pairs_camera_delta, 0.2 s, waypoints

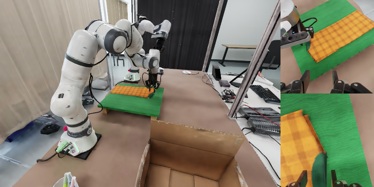R 107 -25 1071, 0 87 49, 87 24 -43, 44. L 153 -370 1167, -33 94 -1, -71 -24 66, 42. Camera 649, 0 -87 -49

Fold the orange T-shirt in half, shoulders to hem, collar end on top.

R: rotation rx=+0.0 ry=-0.1 rz=+0.0 grip=-1 | L: position x=-4 y=-11 z=+1 rotation rx=+2.8 ry=-3.7 rz=+1.6 grip=-1
